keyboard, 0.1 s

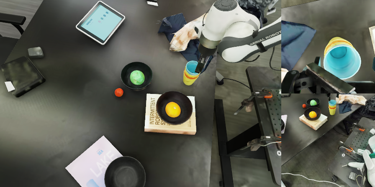R 282 803 547, 0 100 -1, -39 0 -92, 89. Camera 976, 0 90 44, 100 0 0

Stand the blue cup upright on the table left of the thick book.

> f11 x1
